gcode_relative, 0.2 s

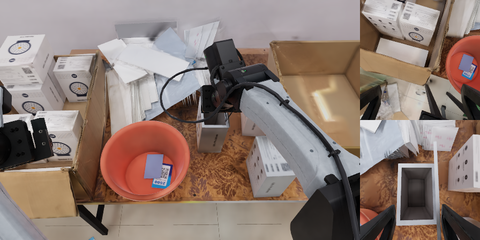R 426 -59 221, 56 -2 -83, 0 -100 2, 58. L 211 343 339, 48 17 -86, 34 -94 0, 98. Camera -9 51 720, 60 -1 -80, -1 -100 0

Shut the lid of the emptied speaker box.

T1 G91 G1 X-0.3 Y21.9 Z-12.5 A0.1 B-0.1 C0.2 S53.3
